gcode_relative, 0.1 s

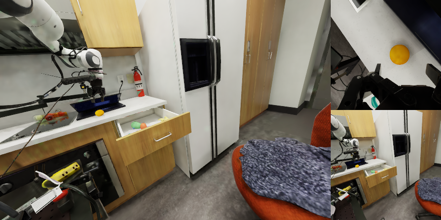R 402 522 248, -22 4 -98, 74 65 -14, 87. Camera 252 -374 355, 62 72 -31, 71 -69 -16

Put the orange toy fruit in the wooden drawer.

G91 G1 X-2.4 Y0.8 Z-11.3 A0.0 B0.0 C0.0 S87.1
